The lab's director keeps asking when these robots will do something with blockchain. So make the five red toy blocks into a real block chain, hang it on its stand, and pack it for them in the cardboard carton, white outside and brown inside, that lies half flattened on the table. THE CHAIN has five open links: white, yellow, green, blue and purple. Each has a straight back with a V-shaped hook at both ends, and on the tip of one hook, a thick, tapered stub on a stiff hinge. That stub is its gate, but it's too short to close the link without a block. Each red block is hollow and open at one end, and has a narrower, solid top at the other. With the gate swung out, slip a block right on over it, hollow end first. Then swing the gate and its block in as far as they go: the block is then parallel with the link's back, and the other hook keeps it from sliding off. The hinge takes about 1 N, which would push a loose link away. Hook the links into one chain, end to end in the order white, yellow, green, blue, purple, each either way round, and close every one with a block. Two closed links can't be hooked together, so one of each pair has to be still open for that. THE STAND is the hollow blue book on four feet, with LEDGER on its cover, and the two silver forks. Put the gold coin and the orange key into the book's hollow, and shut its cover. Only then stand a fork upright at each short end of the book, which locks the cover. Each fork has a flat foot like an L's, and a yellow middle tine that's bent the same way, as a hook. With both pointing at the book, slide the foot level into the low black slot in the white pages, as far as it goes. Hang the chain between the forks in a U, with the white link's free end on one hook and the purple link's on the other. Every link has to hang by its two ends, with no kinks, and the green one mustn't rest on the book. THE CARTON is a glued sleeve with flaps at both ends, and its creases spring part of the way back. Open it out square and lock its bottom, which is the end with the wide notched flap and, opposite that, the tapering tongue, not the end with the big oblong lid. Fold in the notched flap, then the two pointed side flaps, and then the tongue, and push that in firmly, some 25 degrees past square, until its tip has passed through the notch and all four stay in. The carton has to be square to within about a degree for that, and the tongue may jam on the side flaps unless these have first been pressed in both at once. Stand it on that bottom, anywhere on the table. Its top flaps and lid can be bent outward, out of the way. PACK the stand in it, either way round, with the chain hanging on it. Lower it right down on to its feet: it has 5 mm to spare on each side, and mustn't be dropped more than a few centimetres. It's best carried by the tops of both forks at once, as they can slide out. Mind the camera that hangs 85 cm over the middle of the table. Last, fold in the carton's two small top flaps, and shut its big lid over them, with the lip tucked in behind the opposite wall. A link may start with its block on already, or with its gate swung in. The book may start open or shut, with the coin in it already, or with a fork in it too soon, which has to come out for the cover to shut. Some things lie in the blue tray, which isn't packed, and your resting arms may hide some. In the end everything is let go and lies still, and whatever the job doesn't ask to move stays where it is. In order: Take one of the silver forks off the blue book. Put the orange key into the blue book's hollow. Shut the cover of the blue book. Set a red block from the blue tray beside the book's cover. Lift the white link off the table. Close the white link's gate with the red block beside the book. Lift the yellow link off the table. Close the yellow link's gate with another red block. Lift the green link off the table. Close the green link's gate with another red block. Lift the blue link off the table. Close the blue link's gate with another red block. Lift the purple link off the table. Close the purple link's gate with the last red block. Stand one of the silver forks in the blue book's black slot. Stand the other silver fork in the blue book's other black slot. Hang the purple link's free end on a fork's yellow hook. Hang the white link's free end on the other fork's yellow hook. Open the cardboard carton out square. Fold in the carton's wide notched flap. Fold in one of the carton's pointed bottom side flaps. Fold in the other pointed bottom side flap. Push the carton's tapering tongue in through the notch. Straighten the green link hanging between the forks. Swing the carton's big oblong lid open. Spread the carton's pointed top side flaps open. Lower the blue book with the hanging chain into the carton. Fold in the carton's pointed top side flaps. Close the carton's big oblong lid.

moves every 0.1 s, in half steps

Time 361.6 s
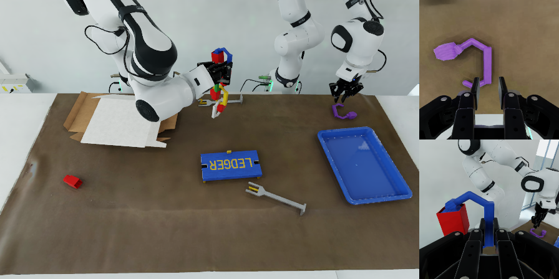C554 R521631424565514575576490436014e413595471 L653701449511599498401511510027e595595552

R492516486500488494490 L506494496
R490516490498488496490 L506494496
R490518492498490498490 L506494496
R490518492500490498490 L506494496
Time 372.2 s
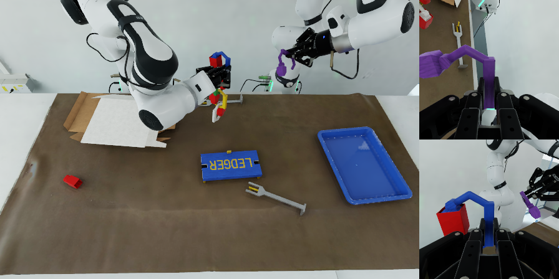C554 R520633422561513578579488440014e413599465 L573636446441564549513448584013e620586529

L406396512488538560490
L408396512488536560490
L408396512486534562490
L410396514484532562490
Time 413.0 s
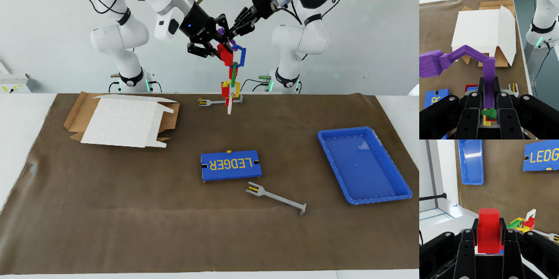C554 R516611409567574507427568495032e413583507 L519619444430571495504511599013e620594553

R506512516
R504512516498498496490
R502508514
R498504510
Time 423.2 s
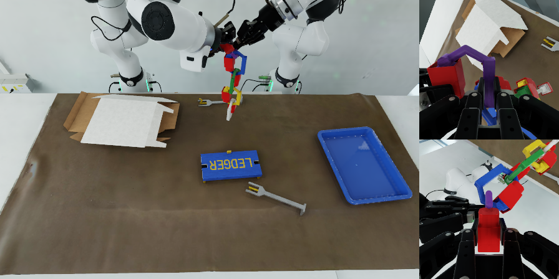C554 R518617428548558566427568493032e422592480 L523623434429570495557562554013e626591543

R504502496 L500498486
L498496488
L498496490
L498496492
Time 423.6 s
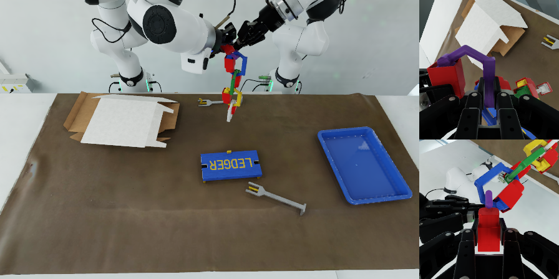C554 R518617427548557567428569493032e423593479 L523623434429571494558562553013e626591543

L498496492
L498496492
L498496492
L498496492
L498496492
L498496492
L498496494
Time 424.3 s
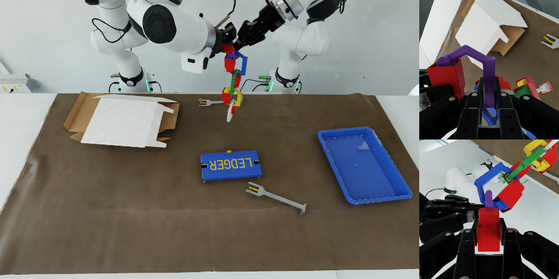C554 R518616427548557567428569493032e423593479 L523623433430571494558562553013e626591543

L498496494
L498496494
L498496494
L498496494
L498496494
L498496494
L498496494
R502502502500500500525 L498496494
R502502502500500500525 L498496494
R502502502500500500525 L498496494
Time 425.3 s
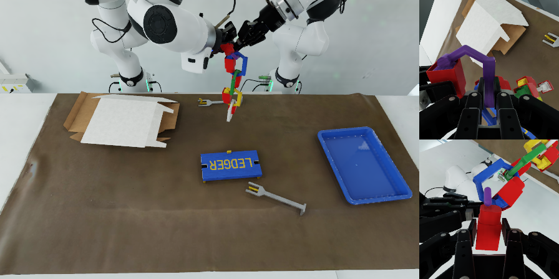C554 R518616428546557568428569492046e423593479 L523623432429570493557563552013e626591542

R504502496500502500516
R504502488 L496502510
R502502484 L496504514
R502502484 L498504514
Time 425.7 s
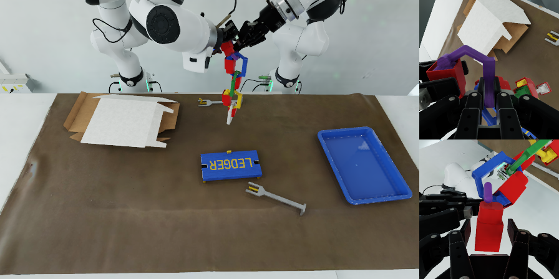C554 R518617429546557569428568492056e423593479 L523623431429570493557563552013e625590541

R502502484 L498502514
R502502486 L500502512
R502500486 L500502512
R502500486 L500502510
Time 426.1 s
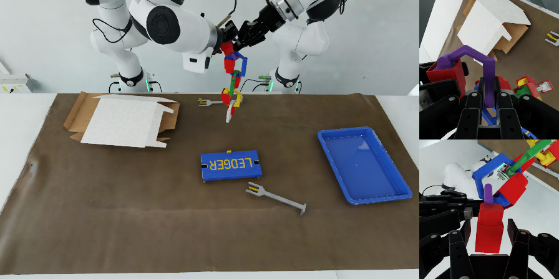C554 R518617429546557569428568492056e423593479 L523623431429570493557563552013e626590541

R502500486 L500502510
R502500486 L502502510
R502500486 L502502510
R494492478 L502502510
R488484472 L502502510
R476470458 L502502510
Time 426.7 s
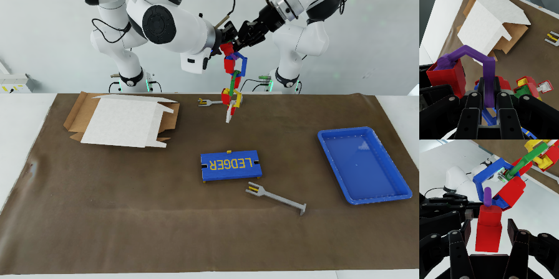C554 R518616427548557567428569493056e423593478 L523623431429570493557563552013e626590541

R466458448 L502502510
R460450442 L502502510
R458448438 L502502508
R472464454 L502500506
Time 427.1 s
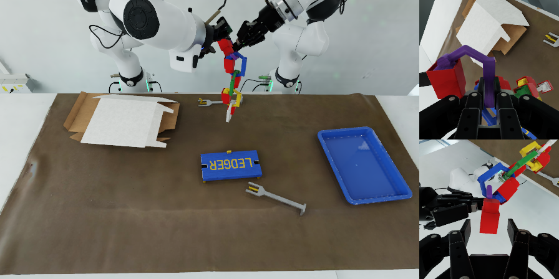C554 R512609419549557566428569493056e423596472 L523623432429571494558563552013e626590541

R486480470 L502500504
R496492486 L502500504
R500496498 L502500504
R500494502 L522502504506492496490
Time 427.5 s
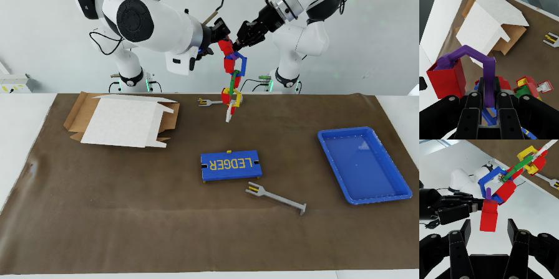C554 R511608416549557566428570493056e424600468 L523623432430571494558562552013e626590542

R500494504 L542504506512486492490
R500494504 L570506506520476486490
R500494504 L594504506524468482490
R500496504 L608500506526464480490
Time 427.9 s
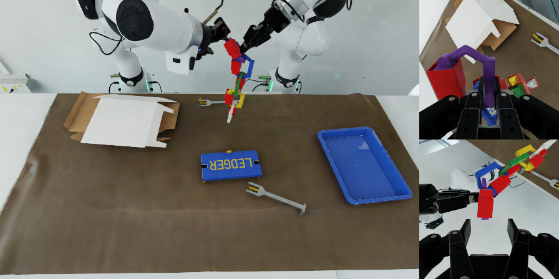C554 R511608416549557566428570493056e424600468 L531625433436576495557552563013e625591543

R500496504 L612500506526462480490
R500496504 L586498506520470484490
R500496504 L584500504520468484490
R500496504 L586502504522466482490
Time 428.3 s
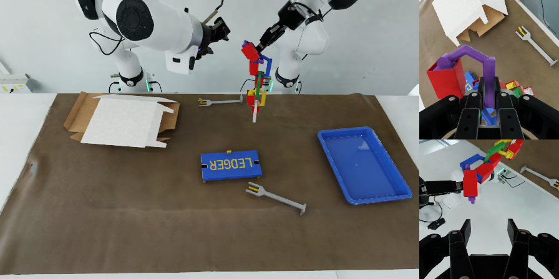C554 R511608416548557567428569493056e424600468 L544626434444583495551539577013e624592547

R500496504 L572500502518472486490
L580498504516468484490
L586500504518466482490
L574500506514470484490
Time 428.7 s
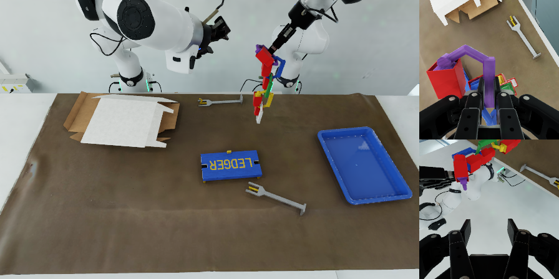C554 R511607416548557567428569493056e424600467 L555628434452588496542527587013e622593549

L580498506514468484490
L588500506516464482490
L574500506512470484490
L580500506512466484490
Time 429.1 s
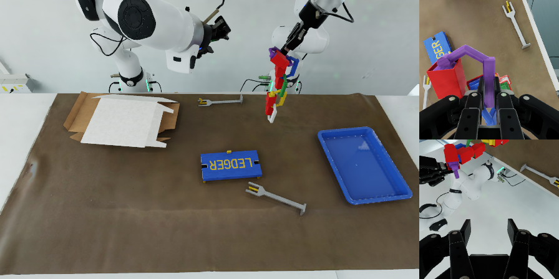C554 R511607417548557567428569493056e424600467 L566629434460592497531517594013e620593550

L586500506512462482490
L572500506510468484490
L580498508510466482490
L586500508512462480490
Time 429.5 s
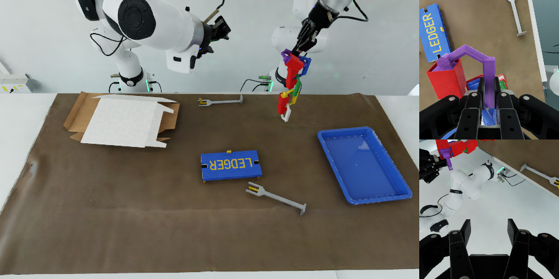C554 R511607417548557567428569493056e424600467 L577630435469595497517509598013e617593551

L572498508508468484490
L574502508508466484490
L578506508508464482490
L568518508508466482490
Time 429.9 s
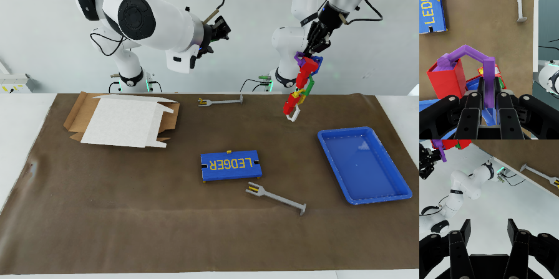C554 R511607417548557567428569493056e424600467 L588632435478597498502503600013e615593552

L552528508508472486490
L524542506504480492490
L502556506502486496490
L484566502500490498490
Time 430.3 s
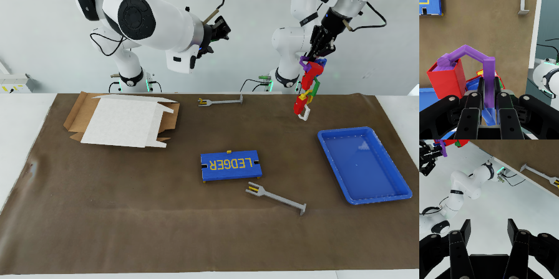C554 R511607417548557567428569493056e424600467 L592637435481598500494499600013e614593552

L474572498496492500490
L458572498496494500490
L444570500494494502490
L432570500494494502490
